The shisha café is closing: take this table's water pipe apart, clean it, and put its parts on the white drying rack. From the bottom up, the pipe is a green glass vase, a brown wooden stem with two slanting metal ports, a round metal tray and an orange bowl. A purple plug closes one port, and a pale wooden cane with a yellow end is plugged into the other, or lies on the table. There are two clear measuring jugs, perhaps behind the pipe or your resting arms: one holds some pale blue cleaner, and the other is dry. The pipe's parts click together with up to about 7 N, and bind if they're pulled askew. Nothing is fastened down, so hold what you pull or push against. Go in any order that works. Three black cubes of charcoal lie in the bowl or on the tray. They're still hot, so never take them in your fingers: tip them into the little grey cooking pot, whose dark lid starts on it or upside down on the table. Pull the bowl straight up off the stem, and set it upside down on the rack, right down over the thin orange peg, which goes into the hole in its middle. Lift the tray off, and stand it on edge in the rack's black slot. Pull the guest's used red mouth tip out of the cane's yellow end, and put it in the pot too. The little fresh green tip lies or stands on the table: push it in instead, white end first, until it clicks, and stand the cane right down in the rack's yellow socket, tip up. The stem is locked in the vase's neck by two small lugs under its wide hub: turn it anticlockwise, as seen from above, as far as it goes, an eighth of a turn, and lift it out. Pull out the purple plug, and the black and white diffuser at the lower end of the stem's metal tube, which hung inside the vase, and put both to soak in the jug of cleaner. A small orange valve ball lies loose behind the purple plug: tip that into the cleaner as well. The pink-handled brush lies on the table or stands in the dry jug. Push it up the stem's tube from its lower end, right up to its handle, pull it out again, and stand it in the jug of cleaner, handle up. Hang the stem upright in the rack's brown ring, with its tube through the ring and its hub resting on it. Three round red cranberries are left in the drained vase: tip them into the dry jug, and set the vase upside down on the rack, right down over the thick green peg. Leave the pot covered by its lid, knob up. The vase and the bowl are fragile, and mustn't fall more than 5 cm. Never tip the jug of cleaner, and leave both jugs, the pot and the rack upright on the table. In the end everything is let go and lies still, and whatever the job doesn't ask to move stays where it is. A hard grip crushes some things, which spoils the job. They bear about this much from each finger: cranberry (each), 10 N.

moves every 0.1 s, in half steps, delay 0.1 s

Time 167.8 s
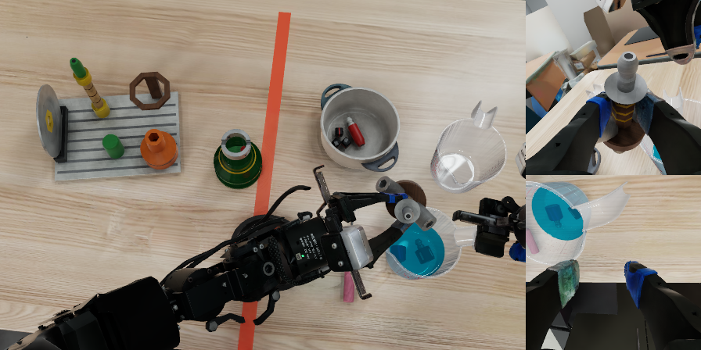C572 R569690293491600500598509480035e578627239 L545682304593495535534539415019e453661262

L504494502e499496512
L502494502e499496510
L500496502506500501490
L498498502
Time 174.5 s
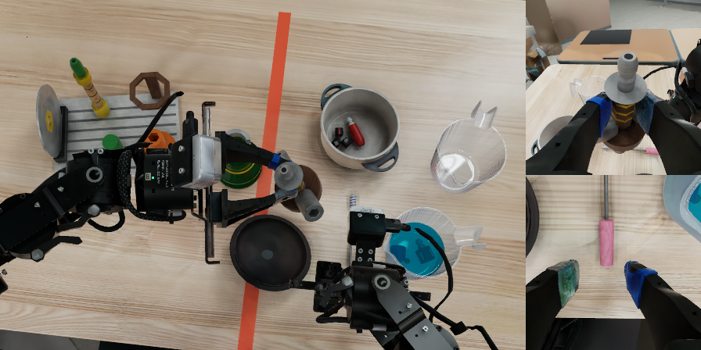C572 R528713285502598519600499491035e557653230 L509655304600507504503507400019e415643268

L484486500490502497490
R504500500 L486484500489504495490
R504500500 L486484500489502495490e485472512
Re474512483 L484484502489502495490e483468514
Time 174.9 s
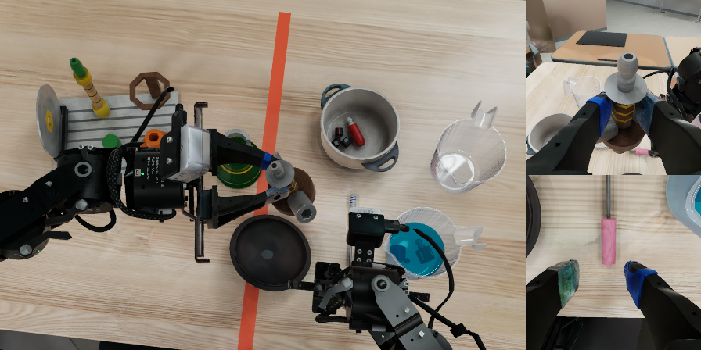C572 R528713285502598518600500490035e553655228 L506653304600505503503499400019e413641269

Re470512481 L488490501492502499490
L494490501
L498492498
L498494498
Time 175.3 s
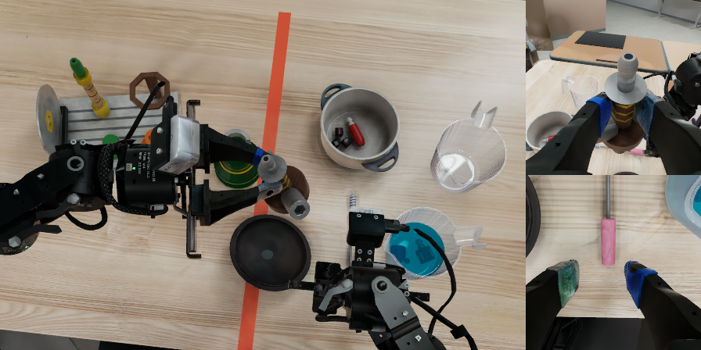C572 R528713285501598518600500490035e551656226 L505652304600505503503495400019e411638270

L498494498
L498494498
L498494500
L500494500
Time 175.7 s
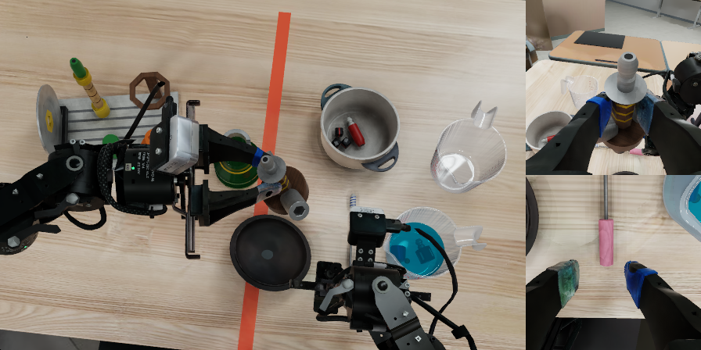C572 R528713285502598518600500490035e551656226 L505652304600505502502495400019e411637270

hold
hold
hold
R498522500 L497496492489498495490
R498544500498498500500 L496494484479496492490
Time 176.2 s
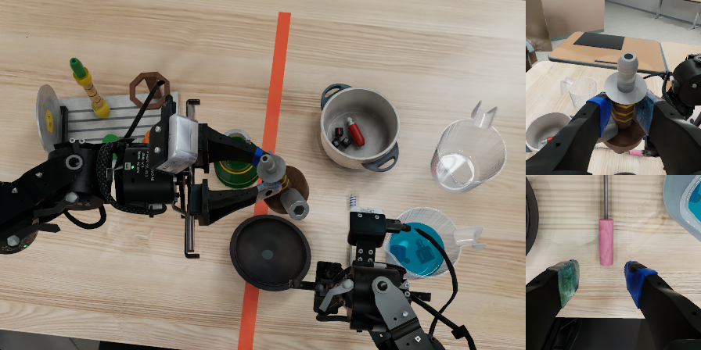C572 R528715285502598519600500491035e550657226 L505651304600503502503493400019e411637269

R500548500 L495494478473494491490
R500540504 L495494476473494491490
R499522506500500500465e480508498 L495496476473496491490
R498508502500500500465e483506496 L497494476473496491490
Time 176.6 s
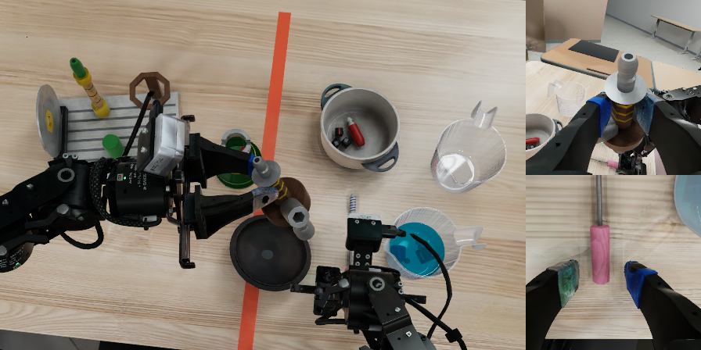C572 R528722285502599517600500492021e547658226 L504648300600496506505474403019e409636267

R502500502502502500479 L498498484483496496490
R502500498500500500487 L499502492494500499490
R500500500500500500488 L500504498
R500500500500500500488 L500506500
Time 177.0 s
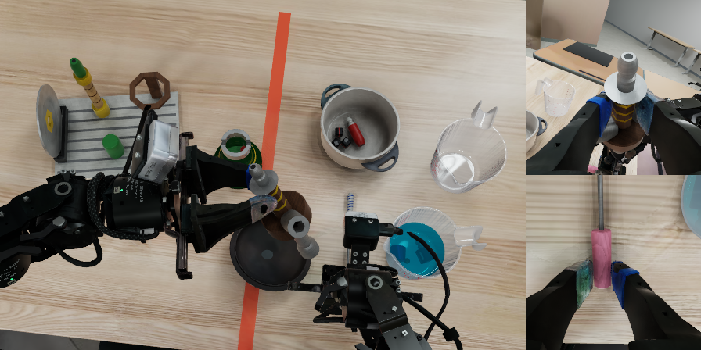C572 R528722286502598518600500491013e546658225 L503647298600494508505468405019e408636266

R506478499504498500490 L500504500
R509456495506498497490 L500504498e499494506
R506464495520490500490 Le499492506
R500482498532482502490
R497494488533480504490 L501498506
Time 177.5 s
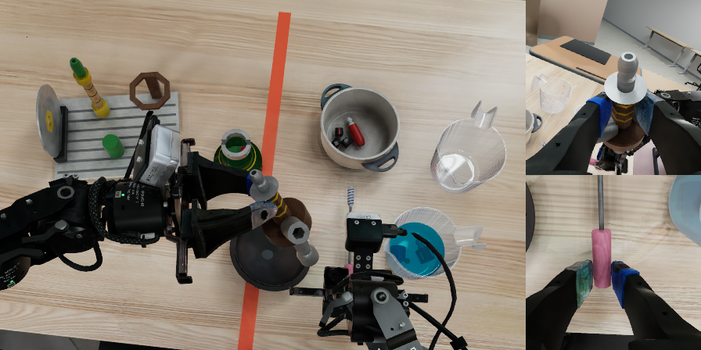C572 R528717285500595531600500498013e549655220 L504648297600494507504466406019e408635266

R497494490533482504490 L500498504
R501494490532482502490
R503496488532480500490
R503496488532480500490
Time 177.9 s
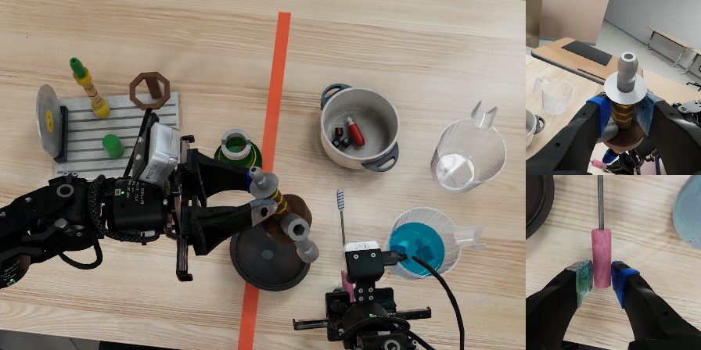C572 R527715283492584553599502512013e551650211 L504648298600494507505467406019e408635266

R503498488530482503490
R503498488530482503490
R500498486532480502490
R500500484532480502490e500490486
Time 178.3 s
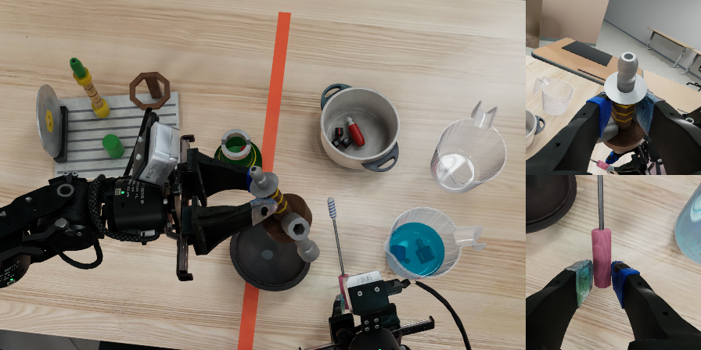C572 R526713282482568571597500525013e553646206 L504648298600494507505467406019e408635266

R500500484530480501490e497494492
R503498490530484501490
R499494494533482504490
R499498490533482504490
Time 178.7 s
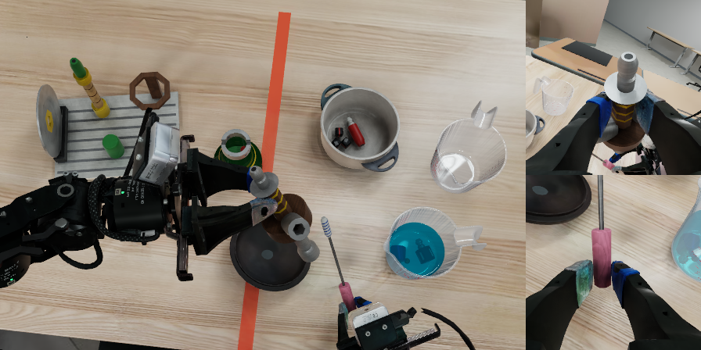C572 R527712279471550582592493538013e554645206 L504648298600494507505467406019e408635266

R499500490532482502490
R497500488532482502490
R497498488532482502490
R499496494520488500490
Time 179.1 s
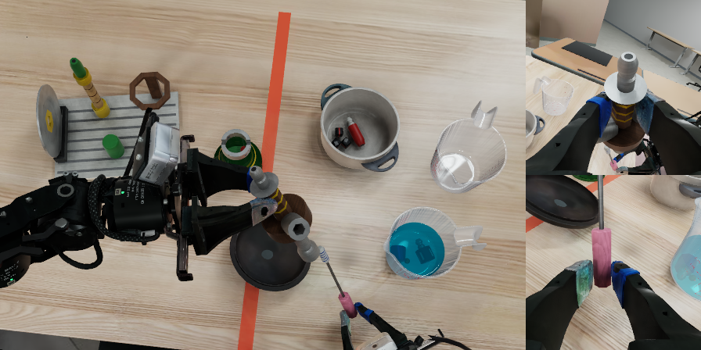C572 R526711277458527587587484547013e553648208 L504648298600494507505467406019e408635266

R500494498508494499490
R496486502506496499490
R496482502506496499490
R496488502
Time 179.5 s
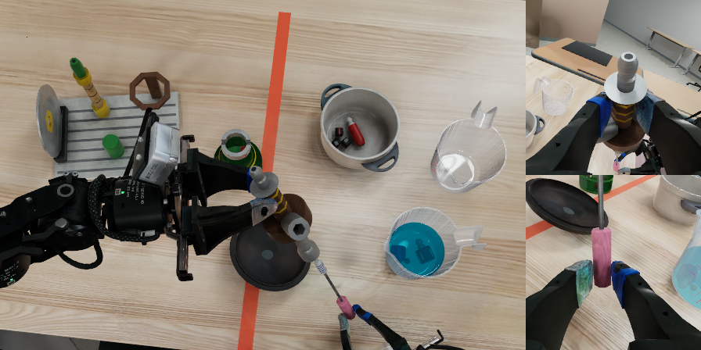C572 R525709278456523587586482548013e552649210 L504648298600494507505467406019e408635266

R500494502
hold
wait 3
R502494498498502496490
R500488496493502495490
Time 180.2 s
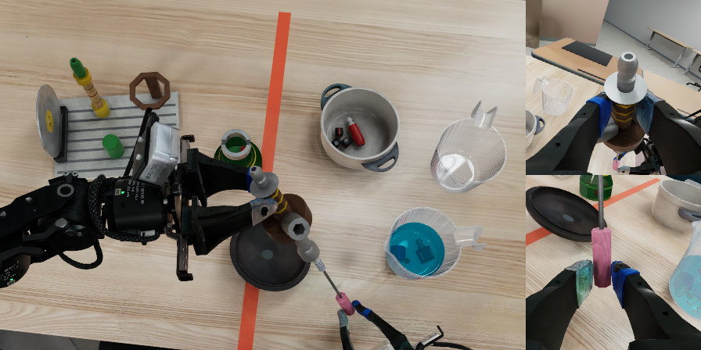C572 R525708277456524586585481549013e553648209 L504648298600494507505467406019e408635266

R496482500
R497482508
R499484508
R499486506
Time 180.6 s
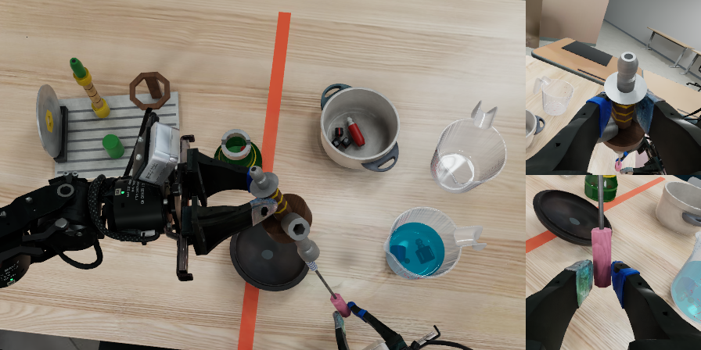C572 R523705277455526585584481550013e555646207 L504648298600494507505467406019e408635266

R499486506
R497484508
R497486506
R497488506
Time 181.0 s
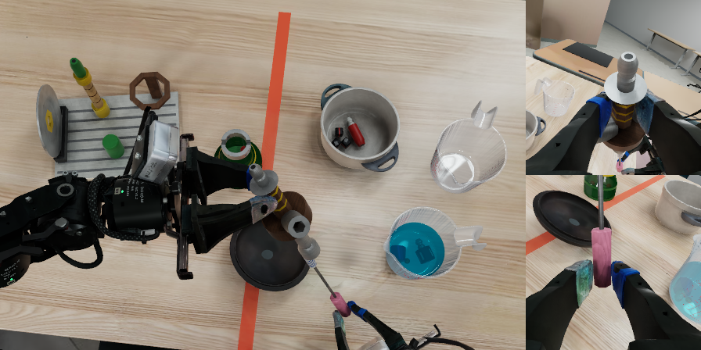C572 R523705277456529585585482550013e555645206 L504647298599493508505467406019e408635266

R499490506 L500504498
R499492506
R499492506
R499492506
R499492506
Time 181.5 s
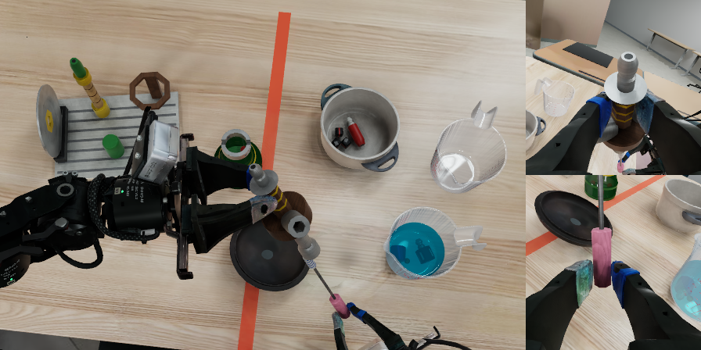C572 R523705277456529585585482550013e555644206 L504647298599493508505467406019e408635266

R498492504
R498494504
R498496502
hold
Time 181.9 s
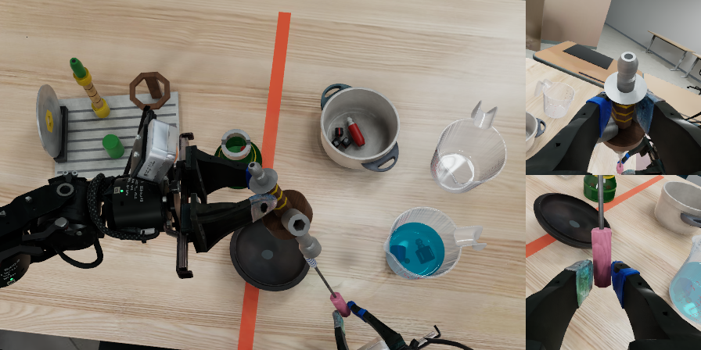C572 R523704277456528585585482549013e555645206 L503647299599492508505466406019e408635267

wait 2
R502508498
R504516496
R506520495
R505524491
R507528487494500499490
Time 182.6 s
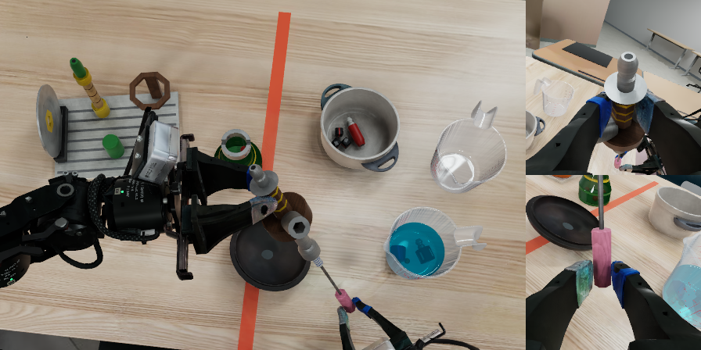C572 R525704278456524587585480548013e555646208 L504647298599493508505467406019e408635267

R509530487492500499490 L500496502
R509530487492502497490
R507520489492502497490 L500496502
R505510489492502497490 L498498502
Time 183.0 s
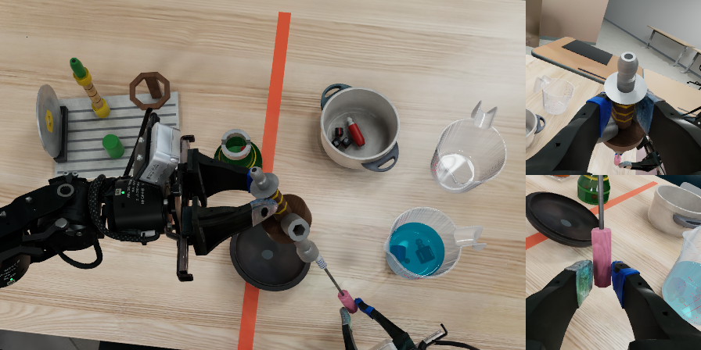C572 R526706278456523587585480548013e554647208 L504648298600494507505467406019e408635266

R507510489491502495490
R503514490492502497490
R505516489492502497490
R505516489492502497490
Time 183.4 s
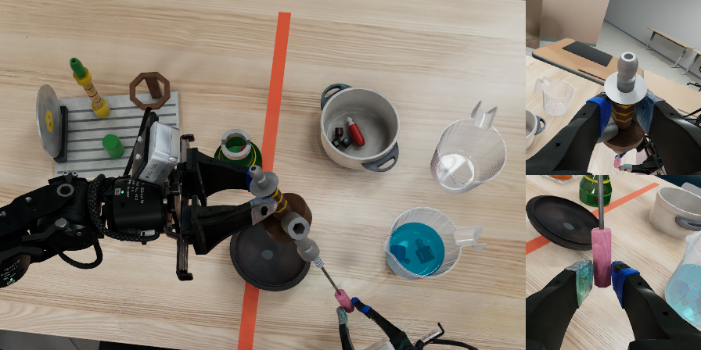C572 R525705278456523587585481549013e554647208 L504648298600494507505467406019e408635266

R505516489492500497490
R505516489492500497490
R505514493494502497490
R503510494
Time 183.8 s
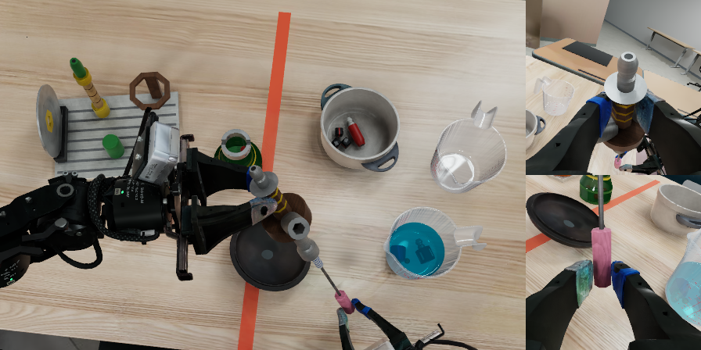C572 R525706278456525586585481549013e554647208 L504648298600494507505467406019e408635266

R502506496
R502504498
hold
hold
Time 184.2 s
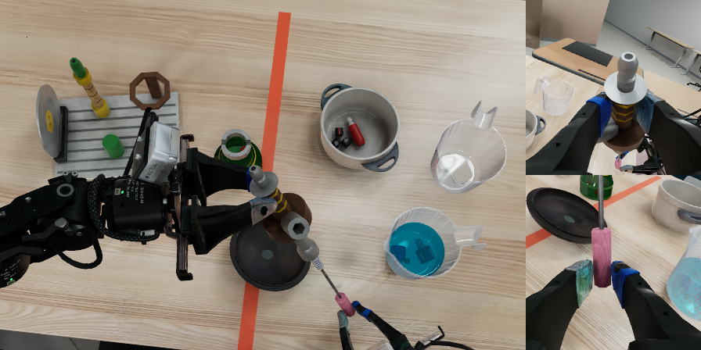C572 R525707277456526586585481549013e554646208 L504648298600494507505467406019e408635266

hold
R500498504
R499494506502498498490
R497490506
R497488506
R496488504
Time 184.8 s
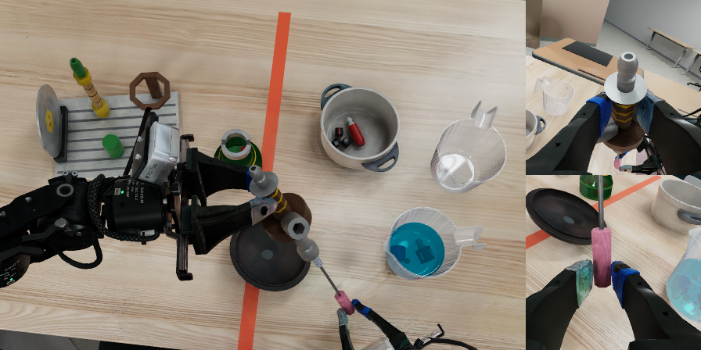C572 R525706278456527586585481549013e555646208 L504648298600494507505467406019e408635266

R496488504
R496488504
R497486506
R498490504
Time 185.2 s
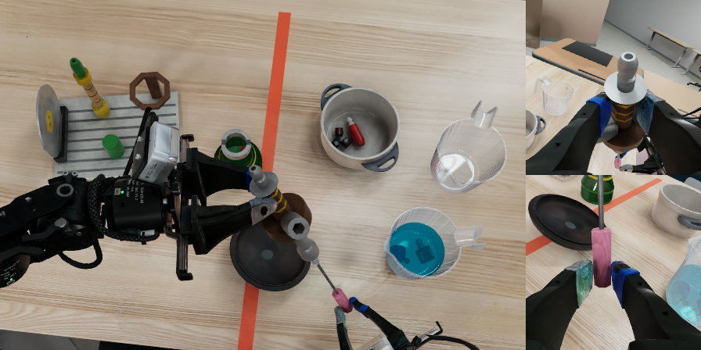C572 R524704279456527586585481550013e555645207 L504648298600494508505467406019e408635266

R500494502
hold
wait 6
R493484507
R485468512
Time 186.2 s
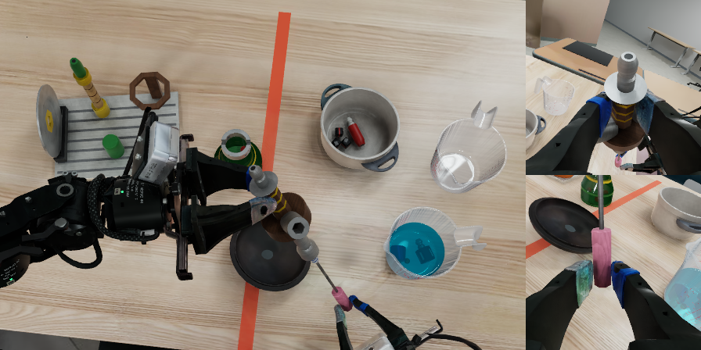C572 R524703279457528586585480549013e556644206 L503648298599494508506467406019e408635266

R476448519
R472440521
R470436522
R472440521
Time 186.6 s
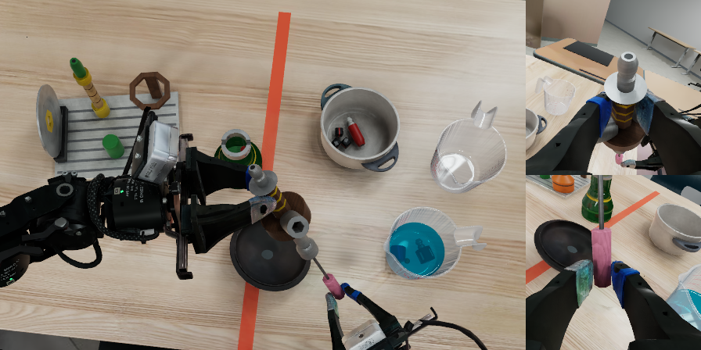C572 R519693283456527586585480549013e558641205 L503648298599494508505467406019e408635266

R474444519
R474446519
R480456514
R483464512
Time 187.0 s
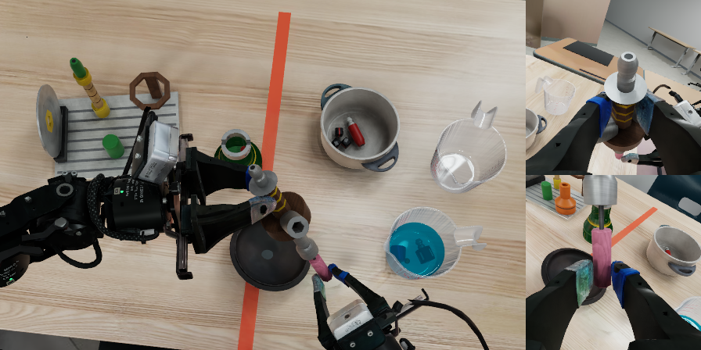C572 R515683286456526586585480549014e560639204 L503648298600494508505467406019e408635266

R491482505
R496492502
R496496500
R496496500
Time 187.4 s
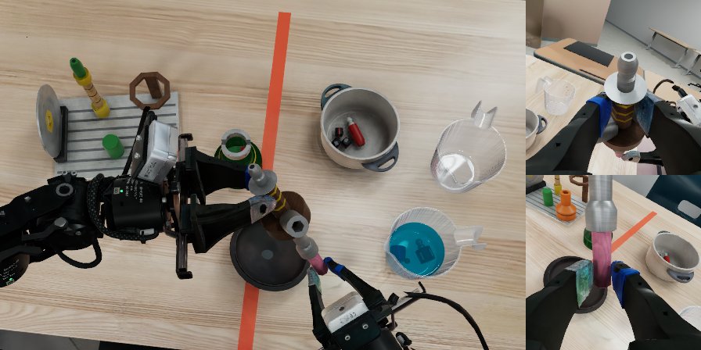C572 R514681287457527586585480549014e560638204 L503648299599494508506467406019e408635266

R496496500
R496496500
R498496500
R498496500
R498496502
R498496502
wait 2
R507522493
R515542486
R526566481
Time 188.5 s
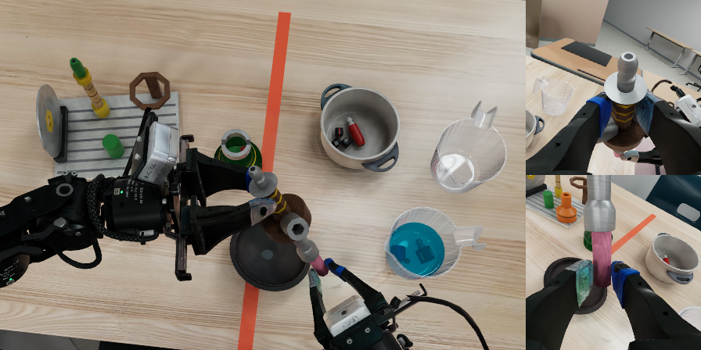C572 R515683286455525586584480550014e560639204 L504648297600494506504467406019e408635266

R529578476 L501500506
R524560481
R524560481494500499490
R526566479
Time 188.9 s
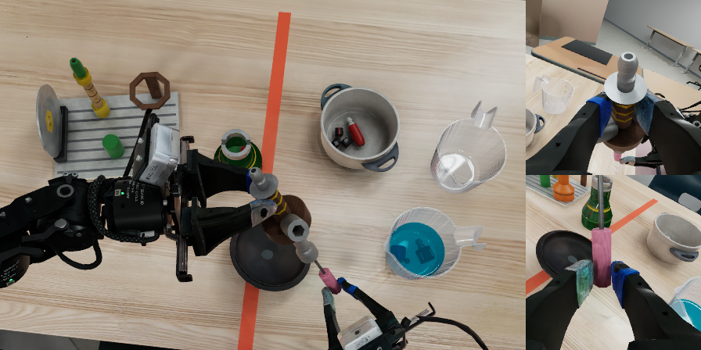C572 R519693282455524586584479550013e558642205 L504648298600494507504467406019e408635266

R524560481
R524562479494502499490
R526568479
R524562479494502497490
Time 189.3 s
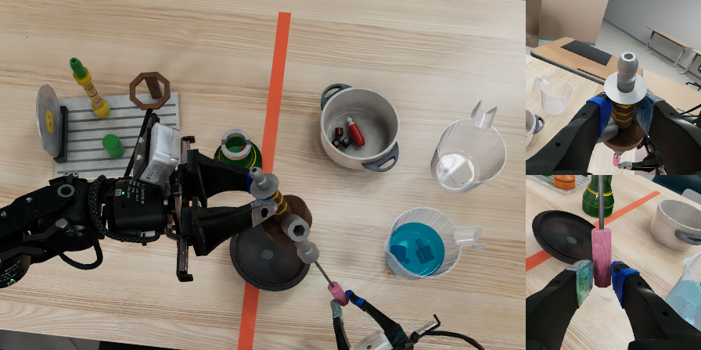C572 R523703279455523586584480550013e556645207 L504648298600494507505466406019e407635266

R515536488493502495490 L484504520503492506490
R504512496 L469510542505484509490
R512500501495500489490 L459516559506480513490
R524494501493498477490 L455516564506478513490
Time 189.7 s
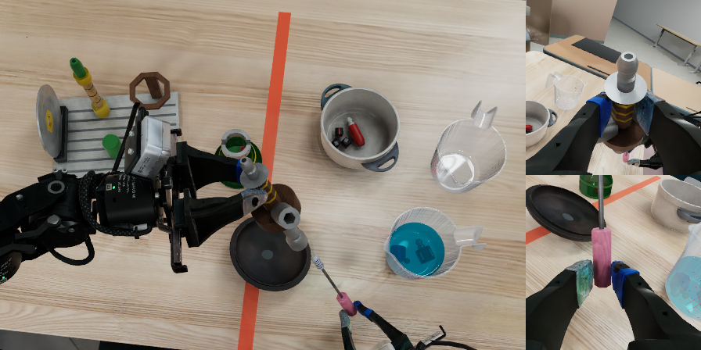C572 R525707278456526586585480549013e555646208 L499650304599499515514468406019e406633266

R528490501495498472490 L459514559506480513490
R530488503495498472490 L458514555506480513490
R527486505495496472490 L457514559508478515490
R527486507495498472490 L457514559506478515490
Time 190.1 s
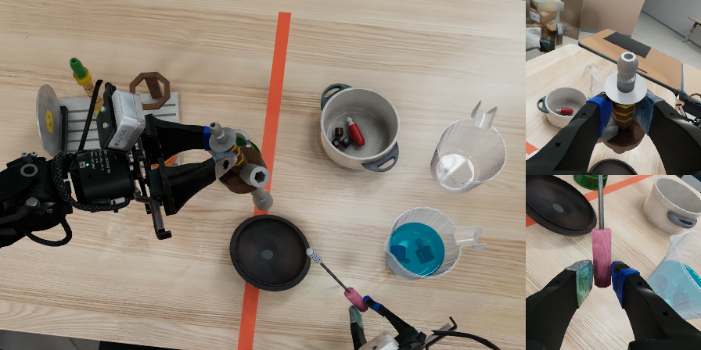C572 R530704279460536584578466552013e560641207 L491654315595507529530474408019e405631265

R527486505495498472490 L457514559506478513490
R529486505495498472490 L455514562506480513490
R529486505495498472490 L455514560506480515490
R529486507495498472490 L455514562508478515490
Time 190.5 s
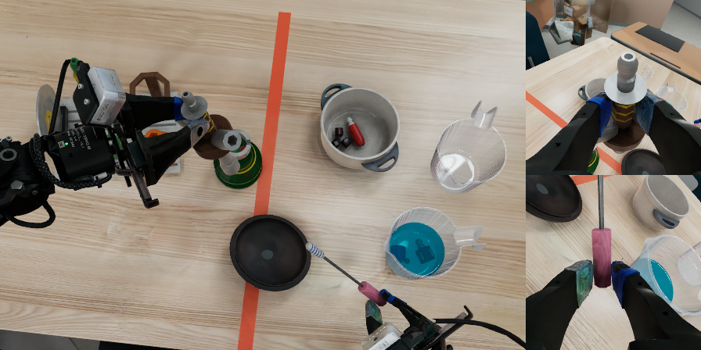C572 R534700280466545582570454555013e565635207 L482658326589516543545480413019e404630265

R529486505495498472490 L455514562508478515490
R529486507495498474490 L460514557506480513490
R529486505495498472490 L461512559506480513490
R533484506494498468490e514474502 L459514559508480515490
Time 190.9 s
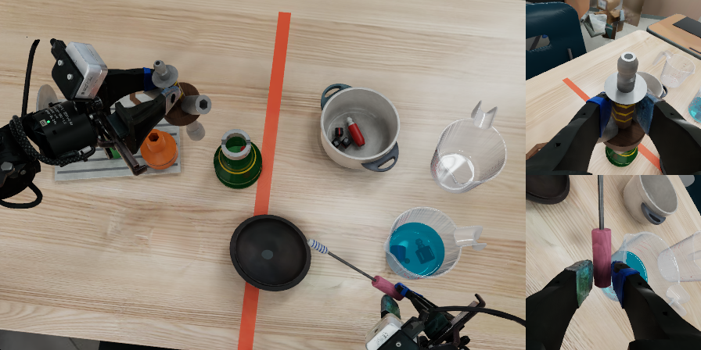C572 R539697282473554580560444558013e569629207 L474661337580522556559487420019e404630266

R527486505495498474490 L462510553508482513490
R531484508495498470490 L462510553506482513490
R537482508494498462490 L459512559506480513490
R525486505497498476490 L473504541505486507490
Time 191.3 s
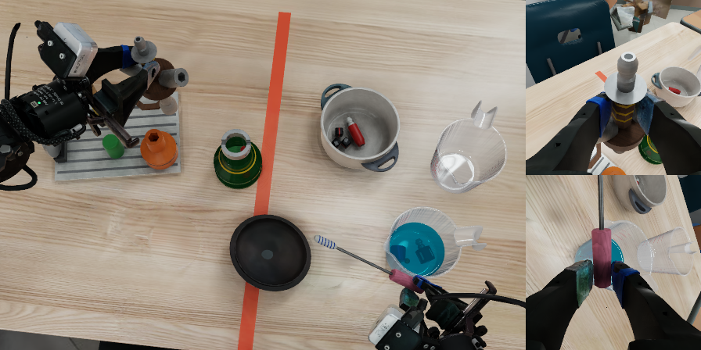C572 R545693283484561578545434560013e572624209 L466665348570527566570495429019e406631268

R523488503495498476490 L478506533505490507490
R535486504492498465490 L478514535505488509490
R537476510493496460490 L483524524503492506490
R537476510493496460490 L493532509
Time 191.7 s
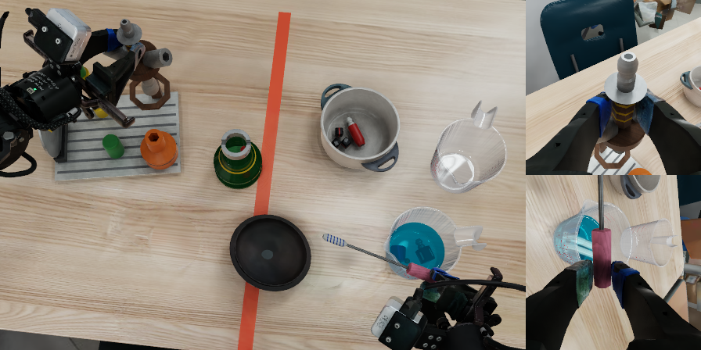C572 R550689285495565575530429564013e575619212 L461668353563529572575500434019e408632270

R537478510493496460490 L500522500
R537476510495496460490 L502512498
R538476512495496460490
R538474514495498460490
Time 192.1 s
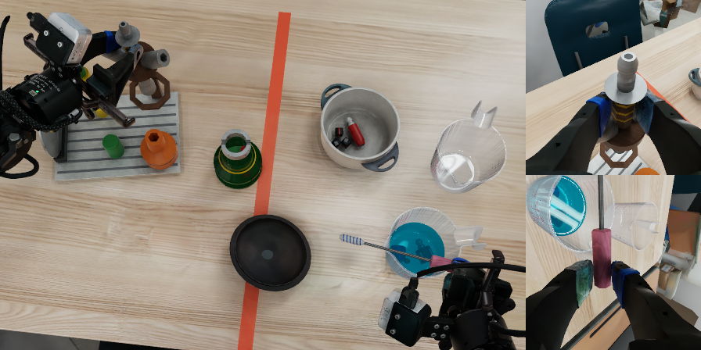C572 R556685286510568572508427568013e578615217 L461671354563529572575500434019e409634270

R538474512495498458490
R538474512495496458490
R537476510495498460490
R537476508496500462490
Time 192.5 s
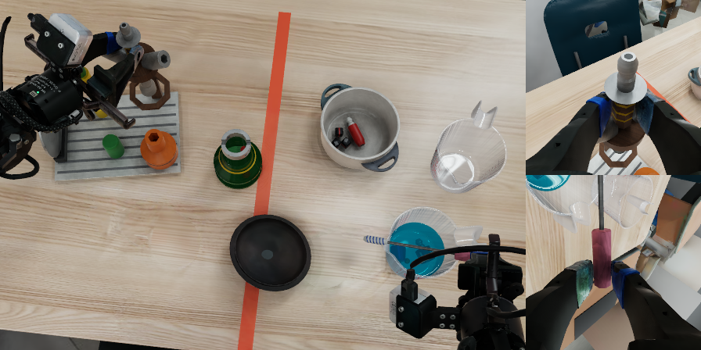C572 R563681288526566570486431571013e579614220 L461671354563529572575500434019e409634270

R535474510498498462490
R535474510497498460490
R535478508496500462490
R531482506497500470490
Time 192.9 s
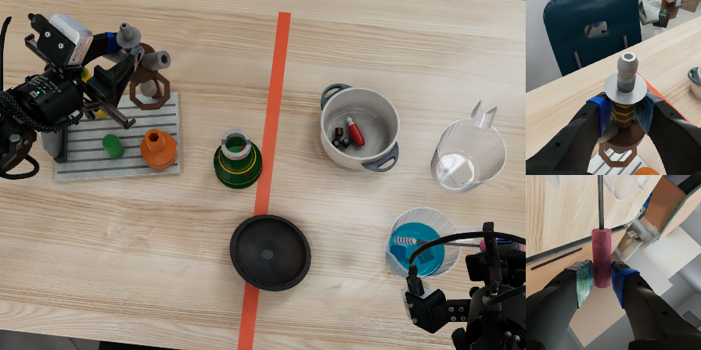C572 R569676290541560569466440573013e579615221 L461671353563529572575501434019e409634270

R529484507497500474490
R523490503500502482490
R518490502500502486490
R520492502498502484490
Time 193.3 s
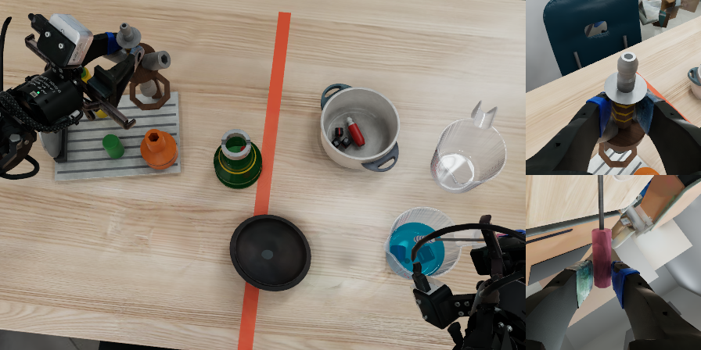C572 R571674291546556568459445573013e579617221 L461671353563529572575501434019e409634270

R523488503500502482490
R523488503500502482490
R520490502498502482490
R516492502500502486490e503496512
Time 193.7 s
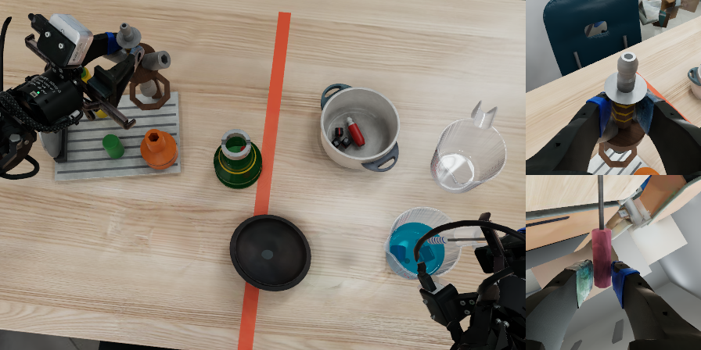C572 R574672292551552568452451573013e579618221 L461671353563529572575501434019e409634270

R512496501501502492490e505492511
R512496501
R512496501
R510496501
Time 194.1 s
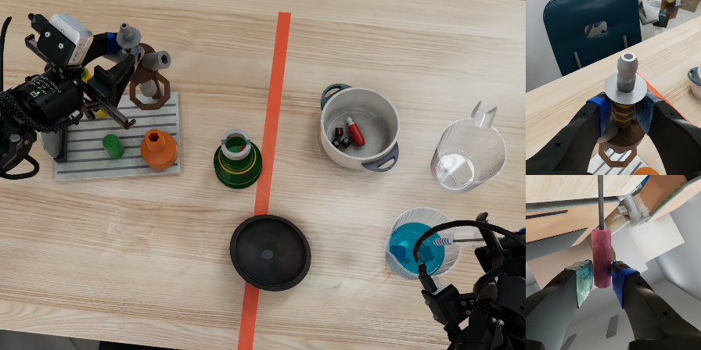C572 R574672291552552568451453573013e579618222 L461671353563529572575501434019e409634270

R510496501
R506496499
R504498500
hold
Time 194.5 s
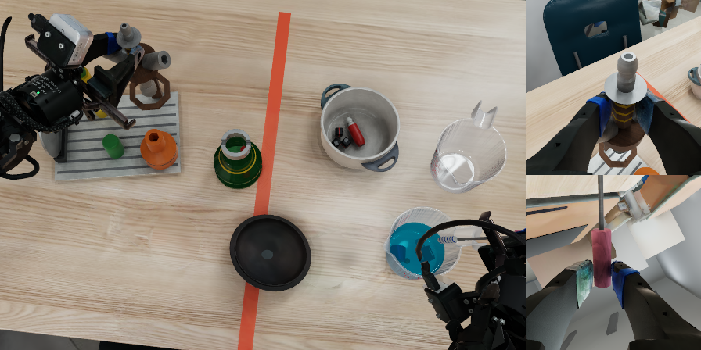C572 R575672292553550568451453573013e579619222 L461671353563529572575501434019e409634270

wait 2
R494520501 L500502502
R486538502 L498506504
R478556501 L500512502
R478556505 L500516502
